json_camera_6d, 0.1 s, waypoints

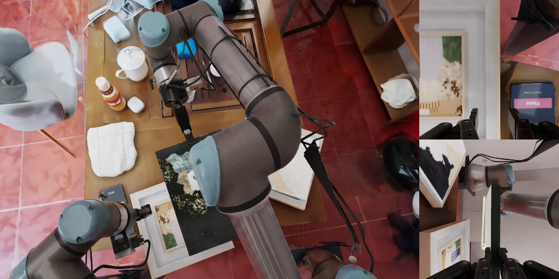R -55 1 709, 34 93 -15, 1 -16 -99, 14. L -218 231 750, 4 28 96, -94 34 -6, 43. Camera 851, 0 -30 -95
{"right": {"position": [-0.055, 0.001, 0.709], "rotation": [0.941, -0.333, 0.063, 0.010, -0.159, -0.987], "gripper": 0.014}, "left": {"position": [-0.218, 0.231, 0.750], "rotation": [0.341, 0.900, -0.271, -0.939, 0.337, -0.061], "gripper": 0.043}}

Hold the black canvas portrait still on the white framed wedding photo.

{"right": {"position": [-0.055, 0.001, 0.709], "rotation": [0.941, -0.333, 0.062, 0.009, -0.157, -0.988], "gripper": 0.000}, "left": {"position": [-0.218, 0.232, 0.753], "rotation": [0.341, 0.900, -0.271, -0.939, 0.337, -0.063], "gripper": 0.044}}
